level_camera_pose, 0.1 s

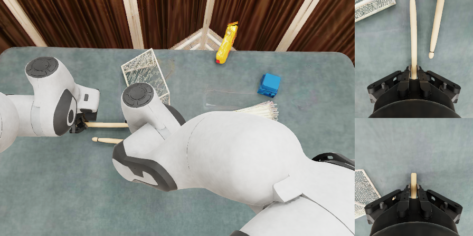R -77 819 247, 0 100 -3, -9 -3 -100, 15. L -301 815 315, -3 100 -2, -1 -2 -100, 15. Camera 852, 2 92 38, 100 -2 0
R481705312500600497491497400015 L425704329497600498499498400015

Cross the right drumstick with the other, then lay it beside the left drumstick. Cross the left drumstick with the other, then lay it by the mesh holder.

R481707313500600500492500400000 L426706330499600500500500400000
